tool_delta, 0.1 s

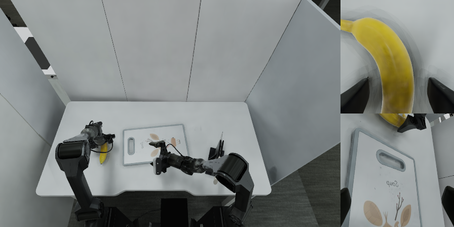R -73 933 405, -76 47 46, -5 -74 67, 99. L -357 1024 500, -7 98 17, 94 0 34, 65. Camera 1050, 1 82 57, 100 -2 0

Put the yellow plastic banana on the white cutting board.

R491497491505496499501 L493500507501497500501
